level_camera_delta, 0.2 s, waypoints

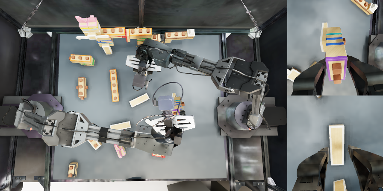R 14 801 203, -3 98 -17, -98 1 18, 33. L 146 700 7, 31 83 47, 91 -41 12, 31. Camera 850, 2 99 11, 100 -2 0

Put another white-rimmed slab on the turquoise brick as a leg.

R499505499500500501516 L500500500500500500469
